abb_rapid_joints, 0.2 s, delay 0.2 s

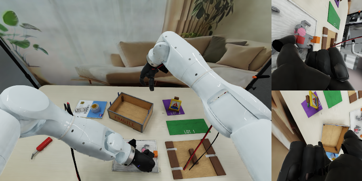R joints -15 -77 34 -51 -38 -37 68, 589 -96 256, -40 -16 -90, -83 -35 43, 76, tips -35 -104 204, -31 -199 198, -20 -127 109, -5 -129 101, 11 -125 93. L joints 9 -73 49 -96 103 10 12, 298 -61 26, 47 -18 -86, -35 -94 1, 42, tips -31 108 193, -31 161 188, -33 122 110, -15 126 104, -3 128 97. Camera 82 -11 704, 72 1 -70, 0 -100 -1
T_ROB_R: MoveAbsJ [-15.4,-77.1,34.1,-51.2,-37.7,-37.4,68.2], vmax, fine, tool0;
T_ROB_R: g_MoveTo 76.4;
T_ROB_R: Set_thumb [-34.9,-104.1,203.9];
T_ROB_R: Set_index [-30.9,-199.0,198.3];
T_ROB_R: Set_middle [-19.7,-127.0,109.5];
T_ROB_R: Set_ring [-4.9,-129.2,101.3];
T_ROB_R: Set_little [11.0,-124.5,92.6];
T_ROB_L: MoveAbsJ [9.3,-73.0,49.1,-95.6,102.6,9.5,11.5], vmax, fine, tool0;
T_ROB_L: g_MoveTo 42.3;
T_ROB_L: Set_thumb [-30.9,107.6,192.7];
T_ROB_L: Set_index [-30.9,160.6,188.2];
T_ROB_L: Set_middle [-33.4,122.1,109.8];
T_ROB_L: Set_ring [-14.8,125.9,104.4];
T_ROB_L: Set_little [-2.9,128.2,97.2];

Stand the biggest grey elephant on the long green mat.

T_ROB_R: g_MoveTo 78.8;
T_ROB_R: Set_thumb [-34.5,-104.3,203.8];
T_ROB_R: Set_index [-30.5,-198.7,198.3];
T_ROB_R: Set_middle [-19.7,-127.1,109.4];
T_ROB_R: Set_ring [-5.0,-129.3,101.2];
T_ROB_R: Set_little [10.9,-124.6,92.5];
T_ROB_L: MoveAbsJ [6.8,-71.9,48.8,-98.6,101.7,8.4,11.2], vmax, fine, tool0;
T_ROB_L: g_MoveTo 26.4;
T_ROB_L: Set_index [-31.0,160.7,188.2];
T_ROB_L: Set_middle [-33.5,122.1,109.8];
